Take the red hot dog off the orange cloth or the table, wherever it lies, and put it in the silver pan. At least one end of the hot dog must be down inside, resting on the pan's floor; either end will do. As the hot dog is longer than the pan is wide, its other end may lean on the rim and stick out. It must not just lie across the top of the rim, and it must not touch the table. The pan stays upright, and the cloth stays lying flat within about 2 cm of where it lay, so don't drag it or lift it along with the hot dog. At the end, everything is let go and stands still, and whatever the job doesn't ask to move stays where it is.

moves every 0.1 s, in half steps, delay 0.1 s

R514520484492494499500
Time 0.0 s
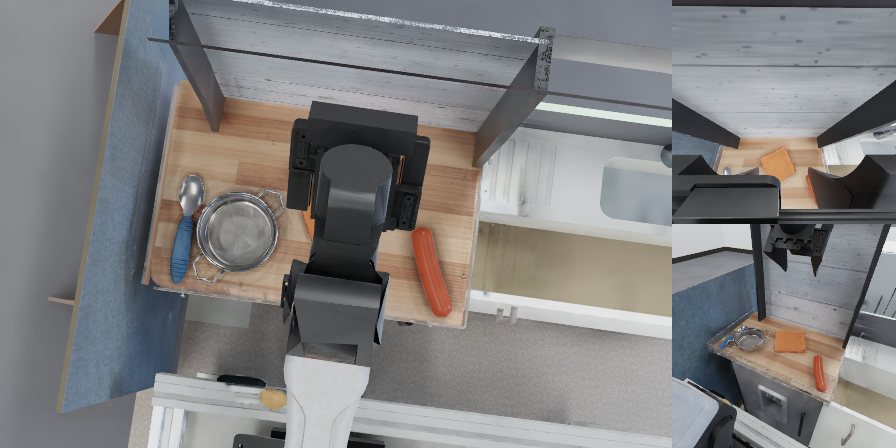C584 R500752298511568572599501485074

R527540467481488499500
R550578439465476498500
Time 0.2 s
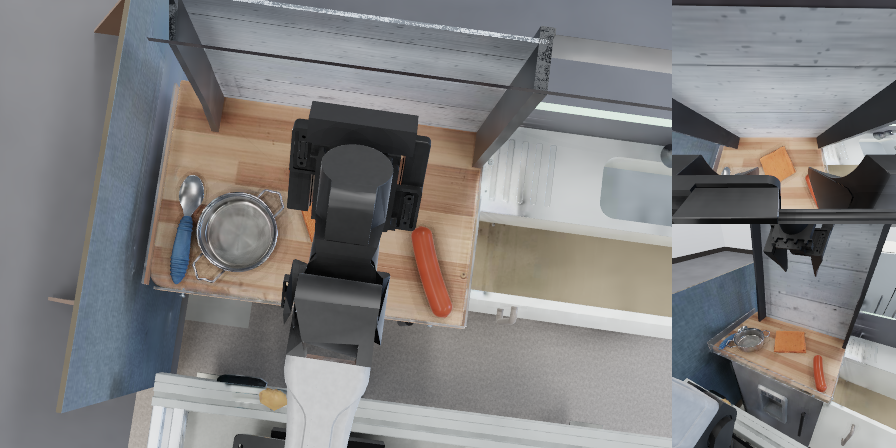C584 R501752298511568572599501485074

R559614415448466498500
R561646397434456499500
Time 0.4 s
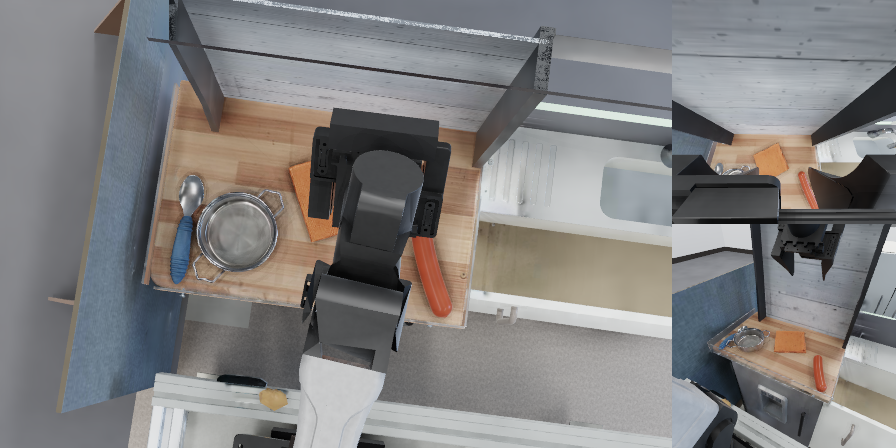C584 R507755295510571569599498487074

R555662390428448504500
R547660394430448504500
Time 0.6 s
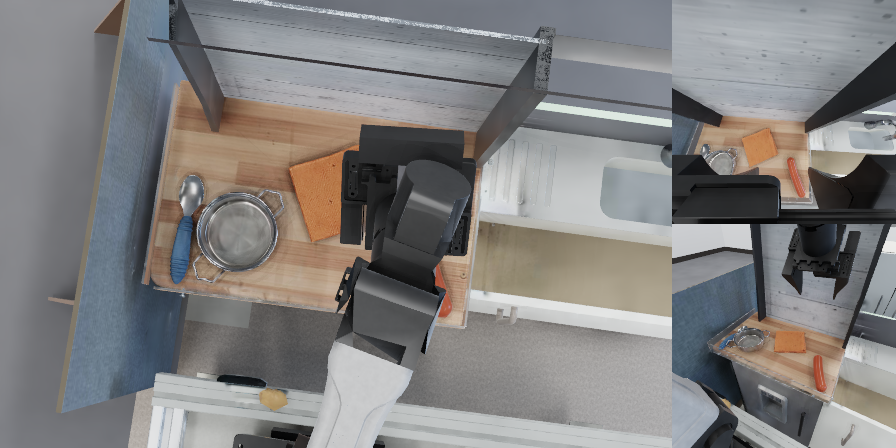C584 R513761290508578562600496491074

R543648401437448504500
R532626420449454505500
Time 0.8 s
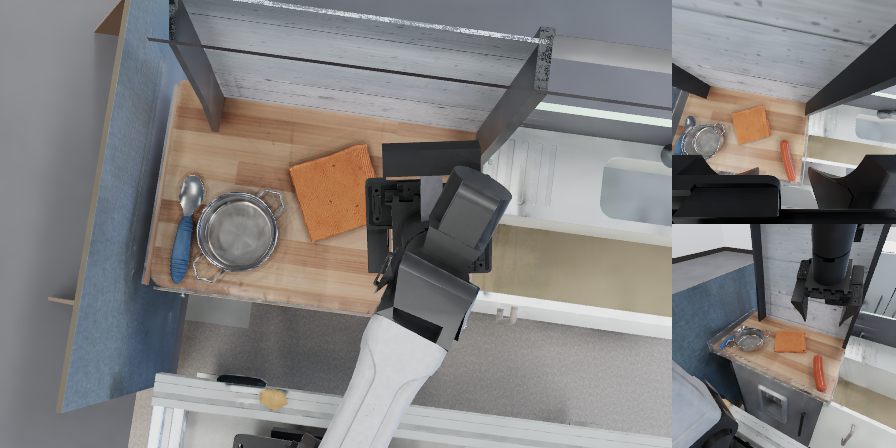C584 R520776280501590544600497504074

R525608437460460504500
R513584458473470503500
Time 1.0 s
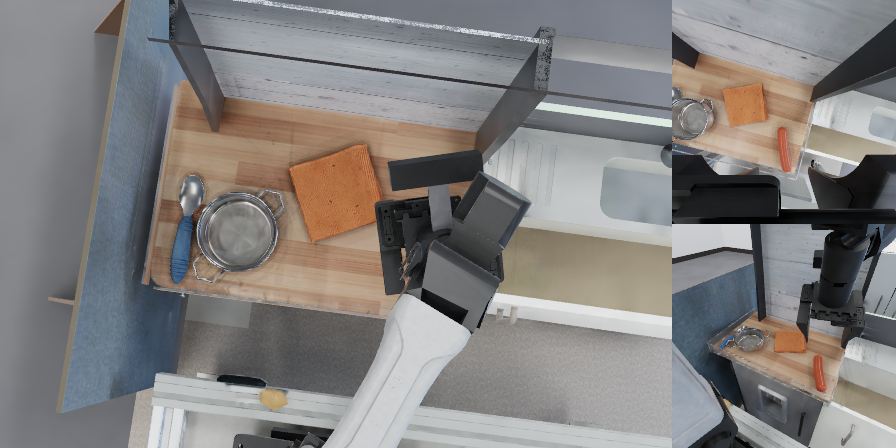C584 R523785275497595532599499514074

R505568474482478502500
R504546484489486500500
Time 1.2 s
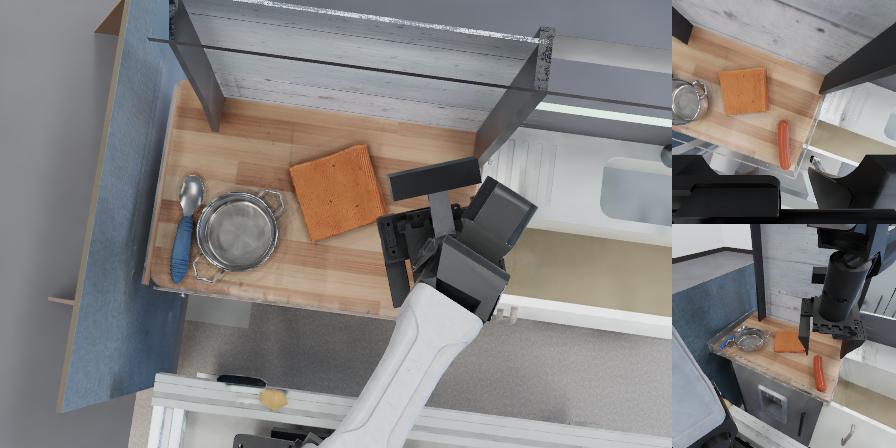C584 R523791272493596526598501521074

R503532491494492500500
R503522491494496500500
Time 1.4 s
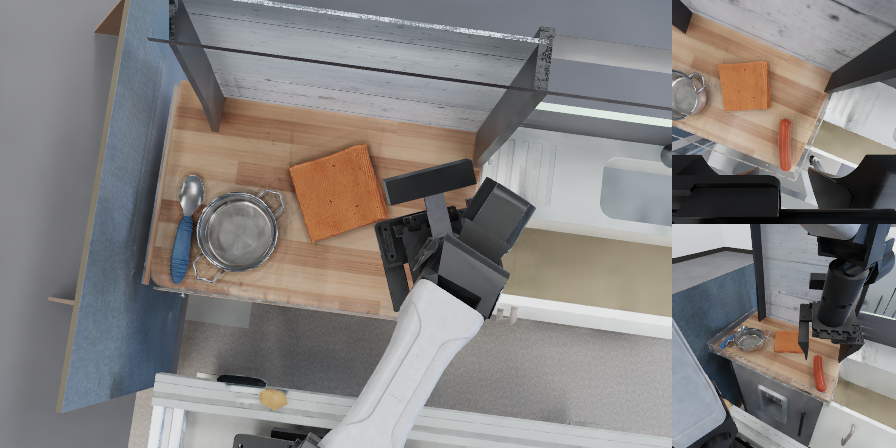C584 R523793272492597525597502524074

R502522490494498500500
R500522487493498502500
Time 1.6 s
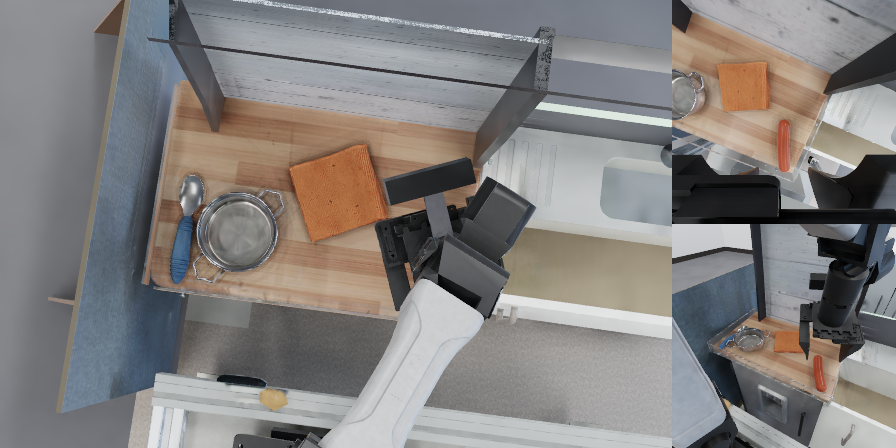C584 R524793272493596525597501524074

R500522487493498502500
R500518489493498502500
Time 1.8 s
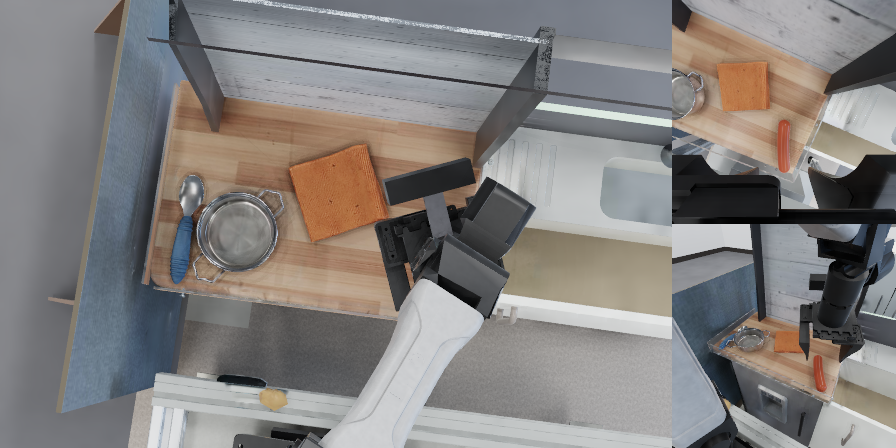C584 R524793272492597525597501525074

R499512491
R500504496
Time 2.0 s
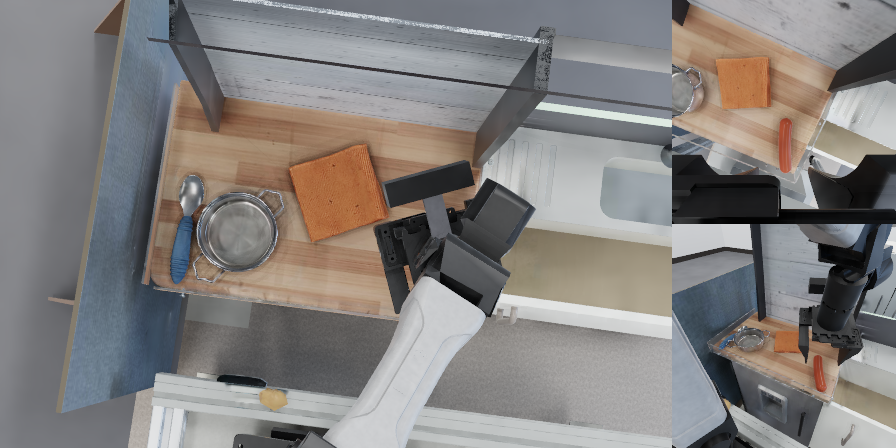C584 R523795271491597523597503525074

hold
hold
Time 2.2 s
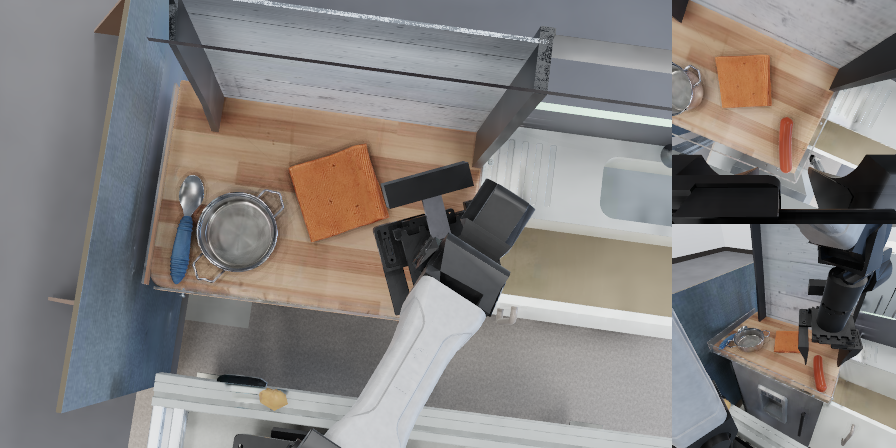C584 R523795271491597522597503526074

hold
R499520502500502500487
R499542504500502500487
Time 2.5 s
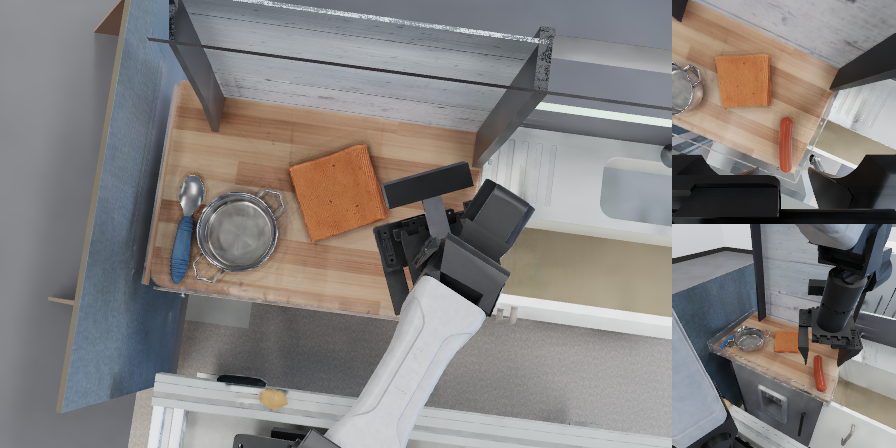C584 R523796271491597522597503526069

R498560506500502500487
R498564512502502501493
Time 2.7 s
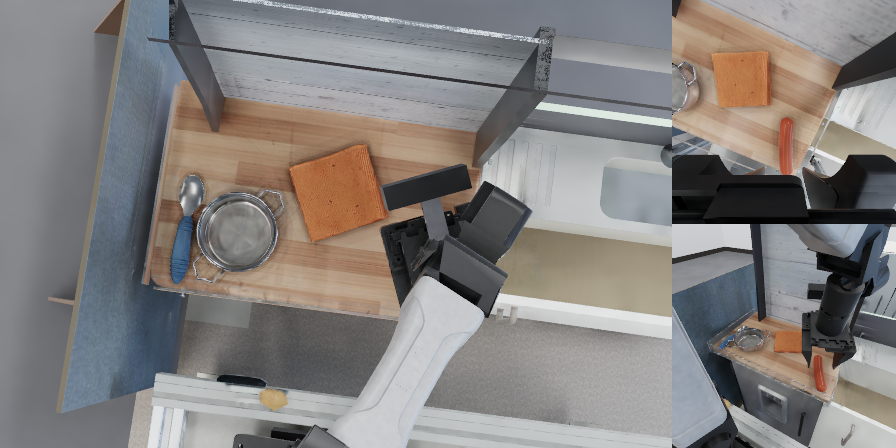C584 R523799270491597522597503526056

R501552520504502500491
R503542527505504498500
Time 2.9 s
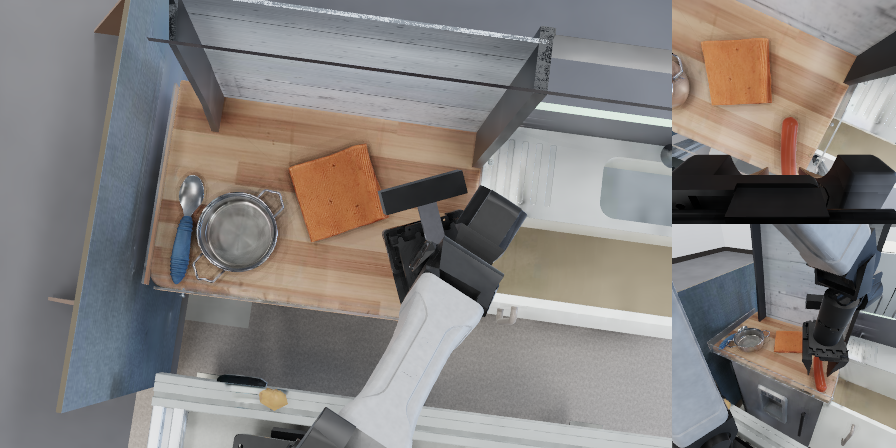C584 R522805269490598520597505526047

R505528527506504496495
R502522524505502498500
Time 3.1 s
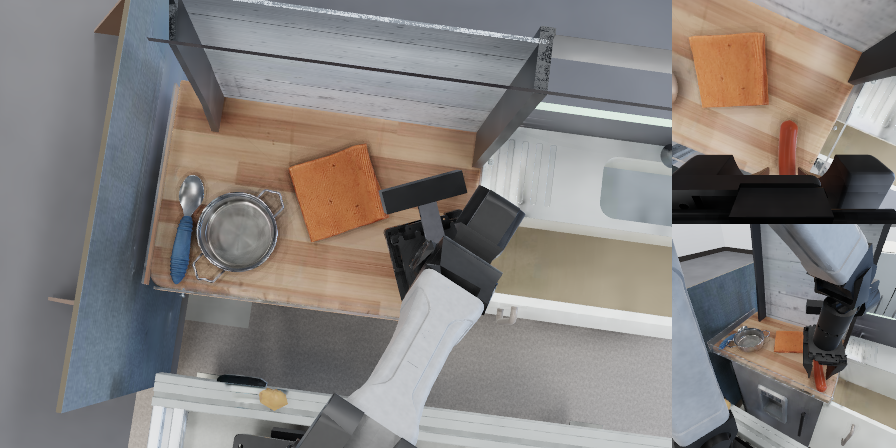C584 R523808270490597520597504525044

R498512516
R498506510
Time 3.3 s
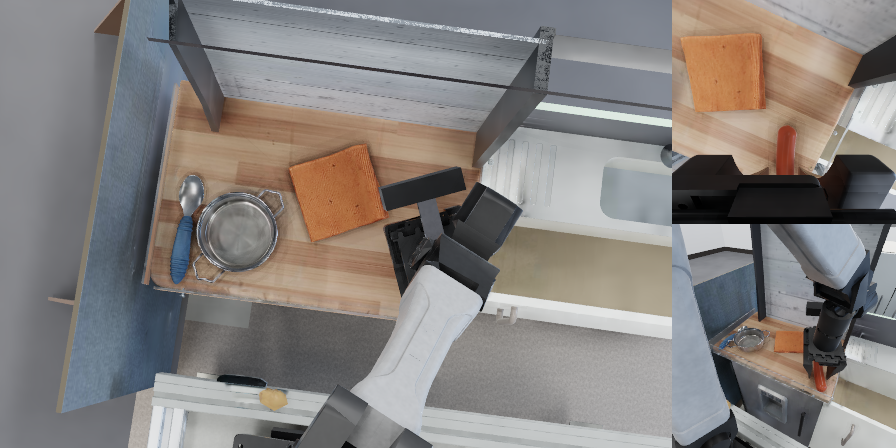C584 R523810271491597521597503525043

R495502507
R494502504
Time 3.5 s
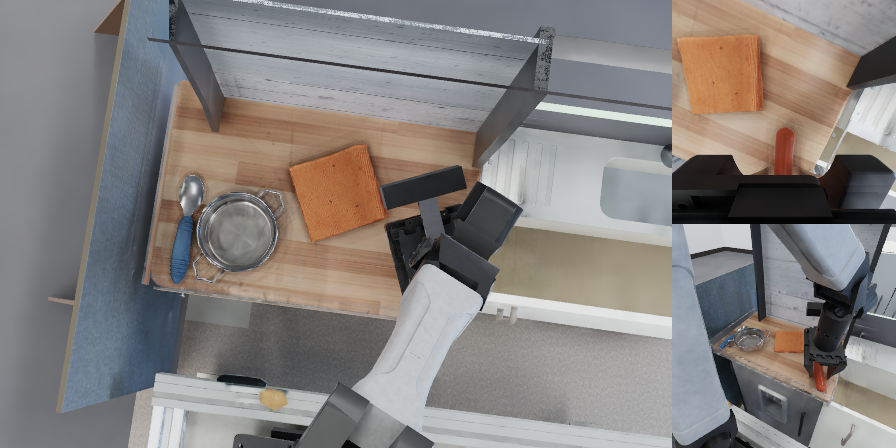C584 R524810272492597522597502525043

R494502504
R494502504
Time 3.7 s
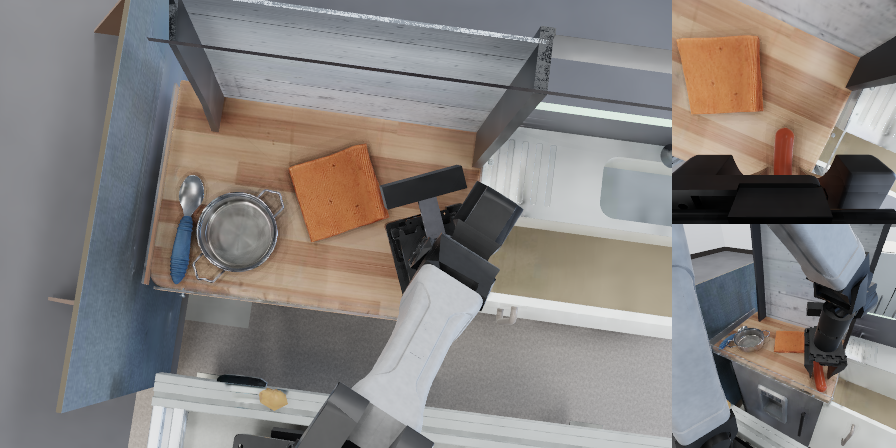C584 R524810272492597522597502525043

R495502502
hold
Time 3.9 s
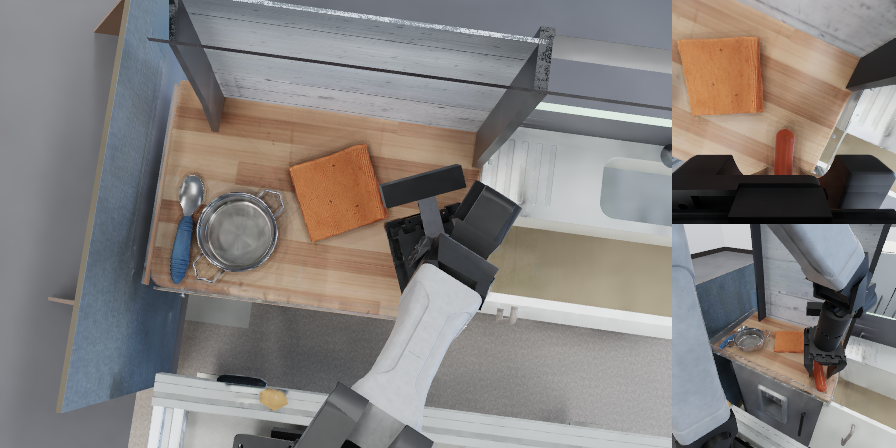C584 R523810273492597522597502525043

hold
hold
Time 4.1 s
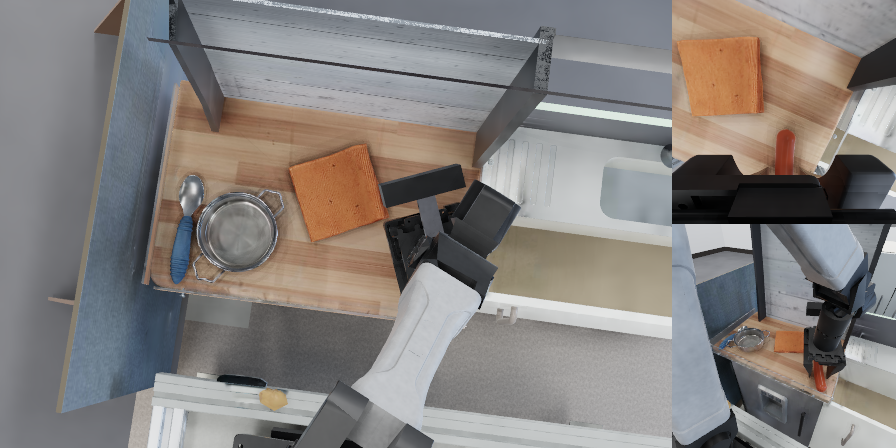C584 R523810273492597522597503525043

hold
R500500500500500500460
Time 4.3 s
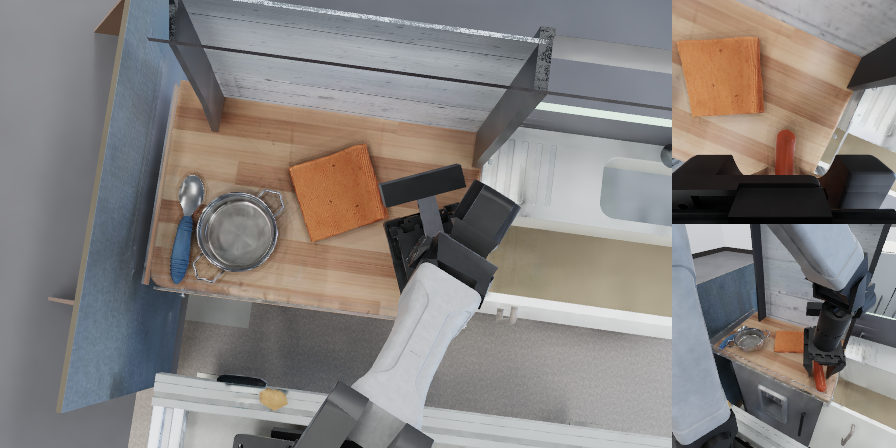C584 R523811273492597522597503524043

R500500500500500500460
R500498500500500500471
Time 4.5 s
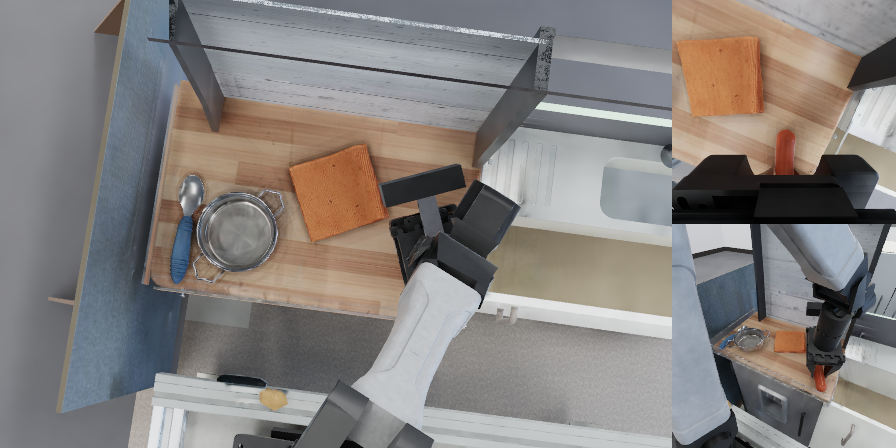C584 R523811273492597522597503524026

R500498500500500500479
R500498500500500500479
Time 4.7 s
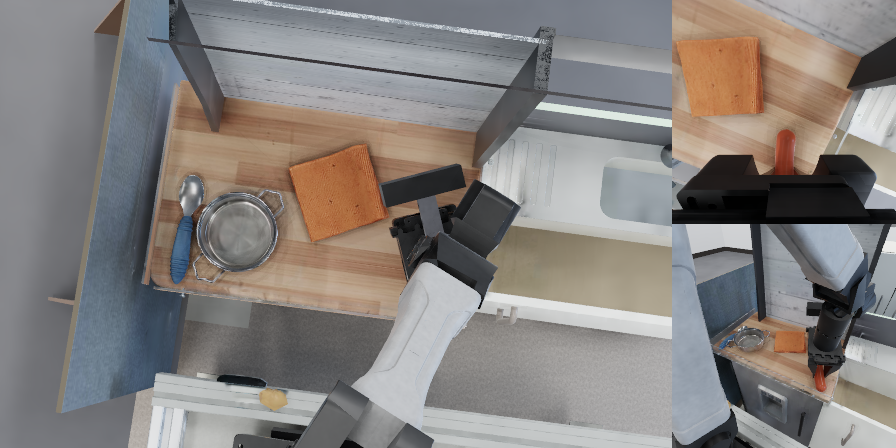C584 R523811273492597522597503524022

R500498500500500500479
R500472500
R500444500
R478410509506502500490
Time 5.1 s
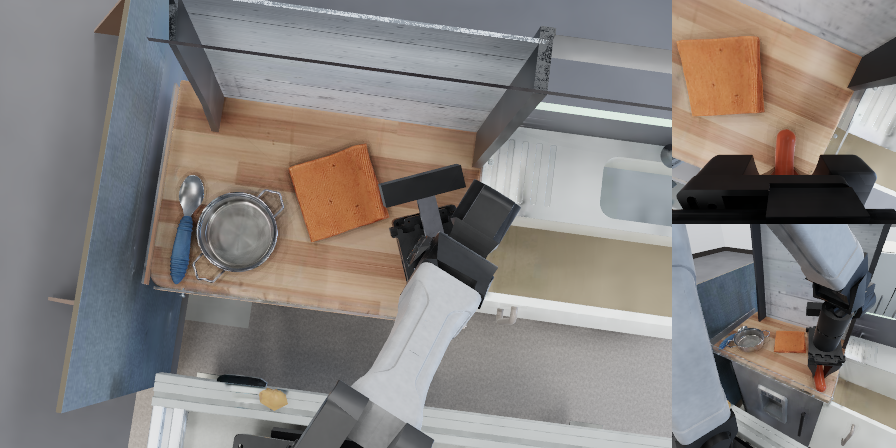C584 R523810272491597521597504524022

R457384518513504499490
R415394528523508502490
